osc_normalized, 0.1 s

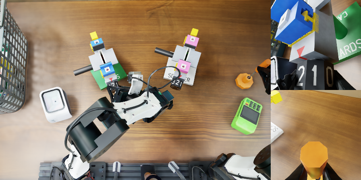R 345 -410 158, 78 32 -53, 36 -93 -3, 20. L 295 120 99, 62 68 -39, 26 -65 -71, 40. Camera 30 32 906, 30 1 -95, 0 -100 -1

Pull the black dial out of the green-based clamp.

[0.003, 0.001, 0.000, 0.000, 0.000, 0.000, 0.92, -0.005, 0.008, -0.001, -0.079, -0.029, -0.032, 0.53]
